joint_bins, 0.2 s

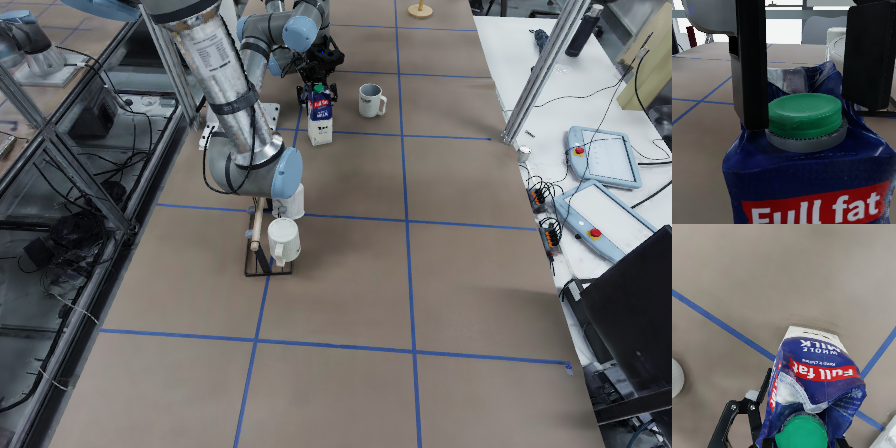R joints 21 -49 115 -106 108 134, 293 -21 210, -3 15 -99, -84 -53 -6, 44. L joints -14 -119 -80 -180 -92 -8, 295 -28 100, 17 -87 -46, -98 -19 0, 77. Camera 413 -1071 916, -3 57 -82, 100 6 0

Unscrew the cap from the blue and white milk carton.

127 127 129 129 126 154 129 128 128 128 128 128 128 222
